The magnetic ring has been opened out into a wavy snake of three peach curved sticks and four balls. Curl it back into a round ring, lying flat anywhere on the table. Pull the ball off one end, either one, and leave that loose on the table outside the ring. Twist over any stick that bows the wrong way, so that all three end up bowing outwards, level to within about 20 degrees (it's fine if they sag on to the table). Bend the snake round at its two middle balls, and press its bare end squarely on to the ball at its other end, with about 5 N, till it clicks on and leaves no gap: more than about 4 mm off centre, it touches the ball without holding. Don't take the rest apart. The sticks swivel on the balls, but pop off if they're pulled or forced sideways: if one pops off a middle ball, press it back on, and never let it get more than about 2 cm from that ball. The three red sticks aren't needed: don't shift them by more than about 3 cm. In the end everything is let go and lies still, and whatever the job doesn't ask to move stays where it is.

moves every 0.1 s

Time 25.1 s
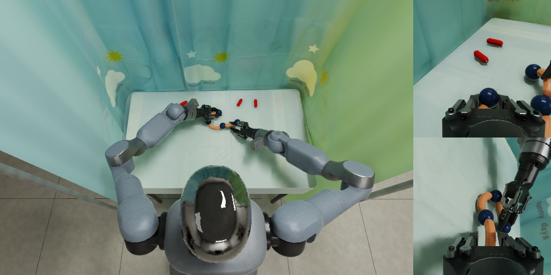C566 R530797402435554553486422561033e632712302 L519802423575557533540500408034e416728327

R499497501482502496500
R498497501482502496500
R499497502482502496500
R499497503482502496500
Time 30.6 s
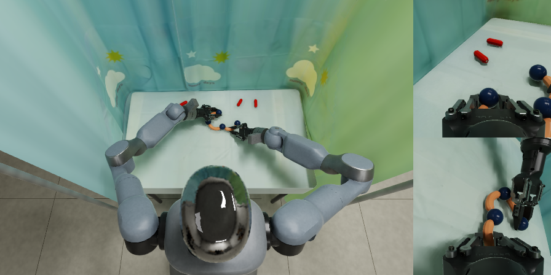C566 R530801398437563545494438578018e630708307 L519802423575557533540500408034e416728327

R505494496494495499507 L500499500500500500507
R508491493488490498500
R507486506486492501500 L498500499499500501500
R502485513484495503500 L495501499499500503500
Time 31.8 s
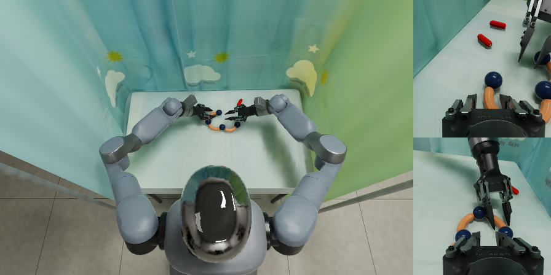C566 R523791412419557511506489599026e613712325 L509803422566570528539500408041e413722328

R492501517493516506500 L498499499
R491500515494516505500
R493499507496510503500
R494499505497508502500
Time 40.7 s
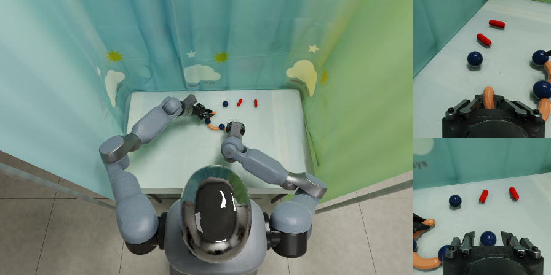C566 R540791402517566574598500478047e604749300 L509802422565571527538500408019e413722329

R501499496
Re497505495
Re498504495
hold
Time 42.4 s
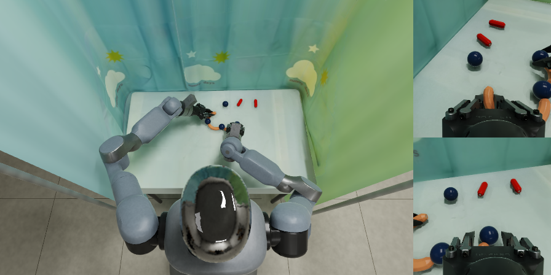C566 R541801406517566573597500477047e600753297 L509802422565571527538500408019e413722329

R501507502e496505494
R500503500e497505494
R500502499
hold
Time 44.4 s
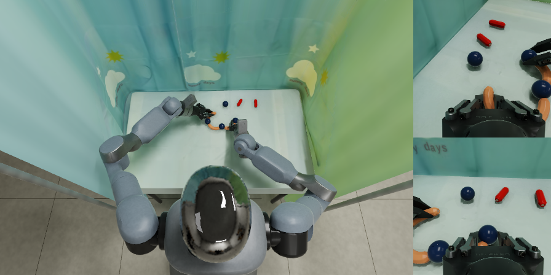C566 R539802412495566575600501506034e611745297 L509802422565571527538500408019e413722329

R498500506500491500490
R498501506500492499490
R498500506500492499490
R498500506500491500490e510484509
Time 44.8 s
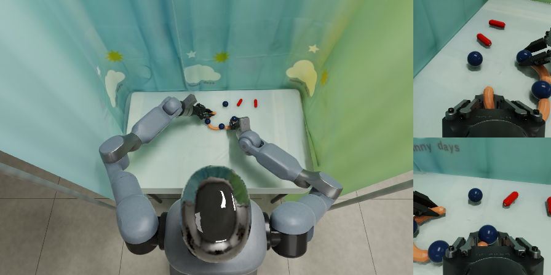C566 R537802415484566574598501521034e615740299 L509802422565571527538500408019e413722329

R498500506500491500490e510482510
R498500506500492499490
R497500506500492499490
R497500506500492500490
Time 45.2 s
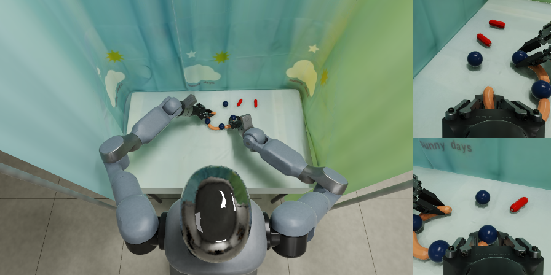C566 R535802417474566571594501533034e618735302 L509802422565571527538500408019e413722329

R498500506500492500490
R498501506500492500490e505485510
R498501506500492499490e505484511
R498500506500492499490
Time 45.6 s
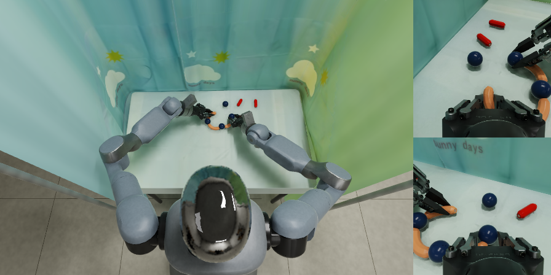C566 R533802419466566567590501544034e620730305 L509802422565571527538500408019e413722329

R497500505501492500490
R497500505501492500490
R497501505500492500490
R497500505500492499490
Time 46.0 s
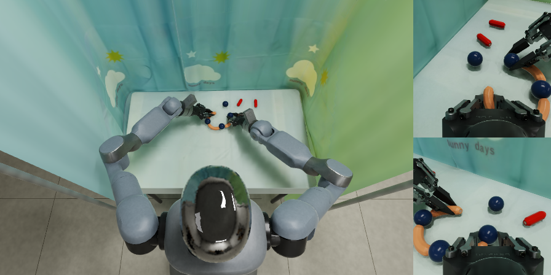C566 R531802420458566563584501554034e620727307 L509802422565571527538500408019e413722329

R497500505500492499490
R496500505500491500490e499488511
R496501505500491500490e498489512
R496501505501492499490
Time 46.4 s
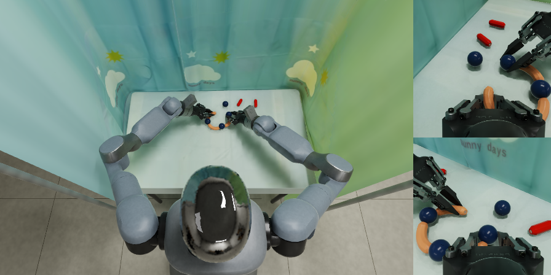C566 R529802421450566556576501566034e619723312 L509802422565571527538500408019e413722329

R496501505501492500490
R495501504500492500490
R496501504500492500490
R495501504500492500490
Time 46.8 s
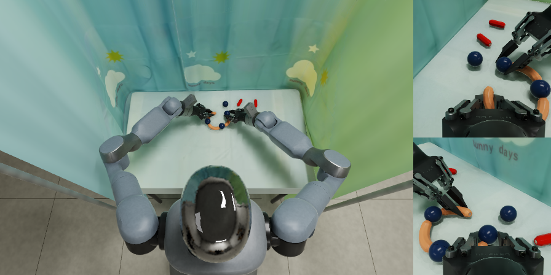C566 R526802422443565550567501574034e617722315 L509802422565571527538500408019e413722329

R495501504500492499490
R495501504500492499490
R495501503500491500490
R496501503501491500490
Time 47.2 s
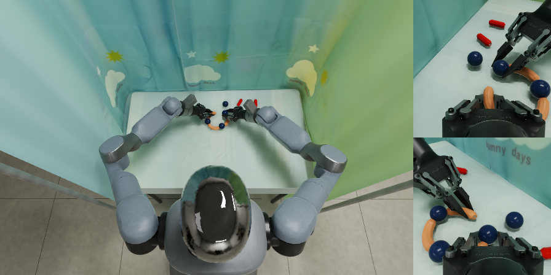C566 R523802423437565542557501582034e614720319 L509802422565571527538500408019e413722329

R496501503501492500490
R495501503500492500490
R495501503500492499490
R495501503500492499490
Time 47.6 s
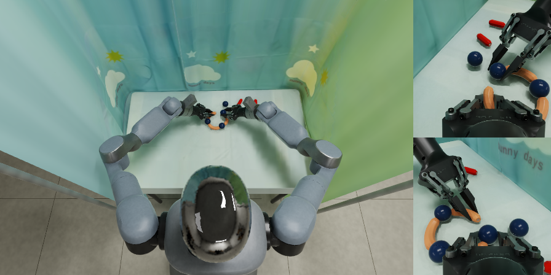C566 R520802424433565534546501589034e610719323 L509802422565571527538500408019e413722329

R495501502500492500490
R495502502500492500490
R496502502501492499490
R499502502501495499490
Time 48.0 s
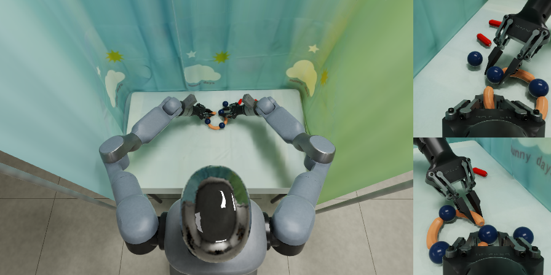C566 R517802424429565527536501593034e606718327 L509802422565571527538500408019e413722329

R501501501
R502501501
R502501500
R502501500
hold
R502501500
R502501500
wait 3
R499501499
R497501498500498500490
R494501498500497500490
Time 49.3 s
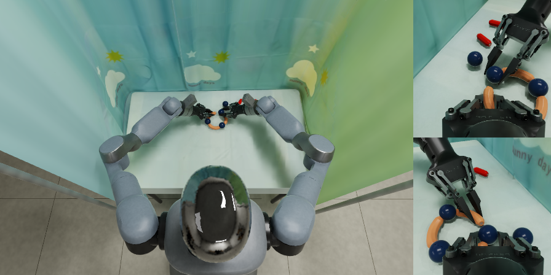C566 R517802424429565526534500594034e605718328 L509802422565571527538500408019e413722329

R492501498499497500490
R493501498
R493501498500498500490
R491501497500497500490
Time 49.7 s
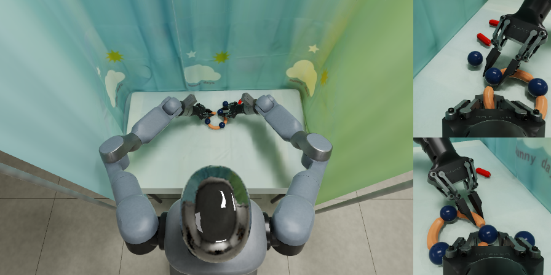C566 R516802424428566524532500595034e603718329 L509802422565571527538500408019e412722329

R491501497
R493501497
R494501496
R495501496
R495501496
R495501496
R495501496
R495501497
R495501497
R495501497
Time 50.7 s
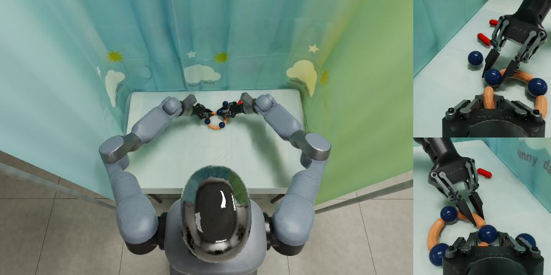C566 R515802424428566523531500595034e602718330 L509802422565571527538500408019e412722329

R496501497
R496501497
R497501497
R497501497
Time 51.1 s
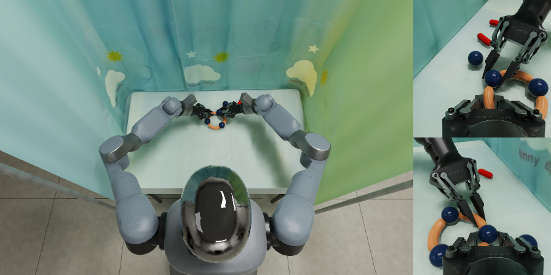C566 R514802424428566523530500595034e602718330 L509802422565571527538500408019e412722329

R498501498
hold
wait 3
R499501500500500500515
R499500500500500500515
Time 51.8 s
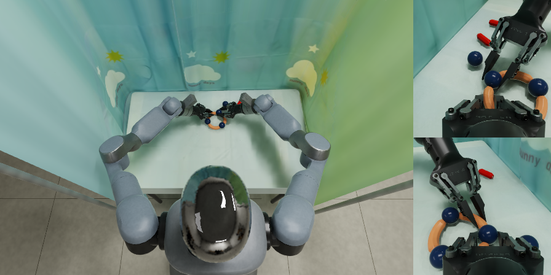C566 R514802423428566522530501595039e602718330 L509802422565571527538500408019e413722329

R499500500500500500513
R502497503
R505490504
R506482503
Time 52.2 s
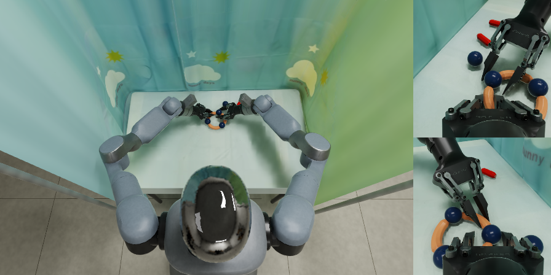C566 R514802422428566521530501596047e603717330 L509802422565571527538500408019e413722329

R507474503
R505471502
R509468501
R512467499
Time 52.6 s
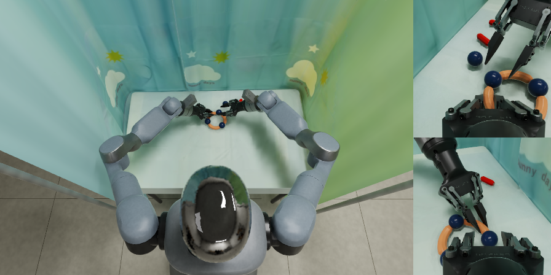C566 R516793422428566521530501596047e607713328 L509802422565571527538500408019e413722329

R514469499
R512472499
R507483500
R502491502e502502498
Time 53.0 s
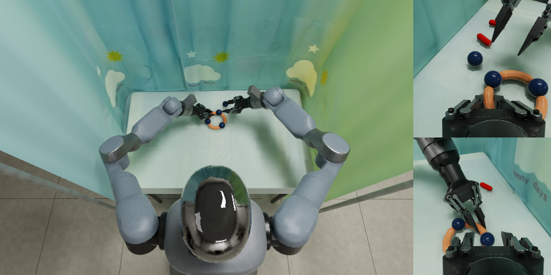C566 R521784421428566522530501595047e613709326 L509802422565571527538500408019e413722329

R500497502e500504499
R501498502
R501498502
R501497503
R501497503
R501497503
R502497503
R502497503
R501498502
R501498502
R501498502
R501498502 L500500500500500500514
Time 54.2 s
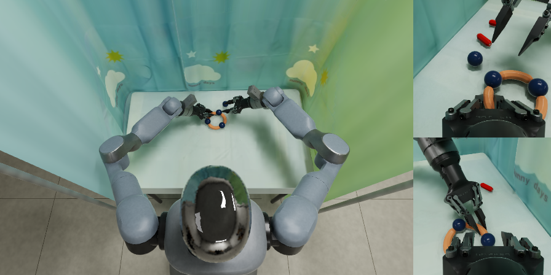C566 R521784421428566522530501596047e613710326 L509802422565571527538500408019e412721329

R501498502 L500500500500500500512
R501499502 L499495499500500500511
R501499501 L497489499
L494481499
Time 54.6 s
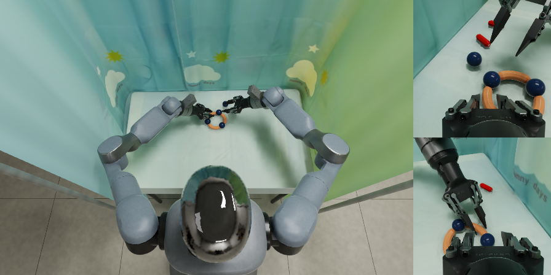C566 R521784421428566522530501595047e613710326 L508801421565571527538500407030e411721328

L493476498
L493475497
L494476497
L497485498
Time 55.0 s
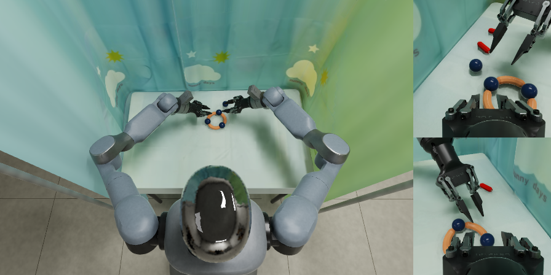C566 R521783421428566522530501595047e613710326 L505792420565571527538500408030e406717327

L500494500
hold
hold
hold
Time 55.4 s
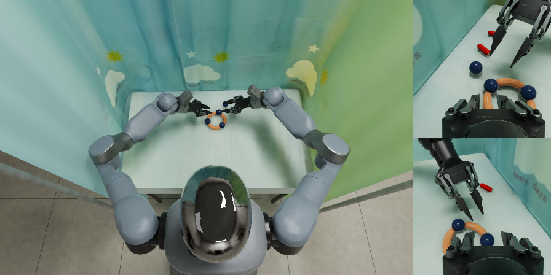C566 R521783421428566522530501595047e613710326 L505791420566570527538500407030e406716327

hold
hold
hold
hold
